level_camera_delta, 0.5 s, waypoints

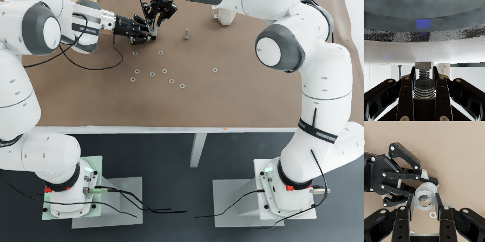R -95 903 783, -32 94 -12, 89 35 31, 35. L -104 965 778, 92 39 2, -1 -3 100, 31. Camera 985, 1 93 37, 100 -2 0

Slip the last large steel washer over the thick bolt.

R490509499500500501466 L495507497497502504469
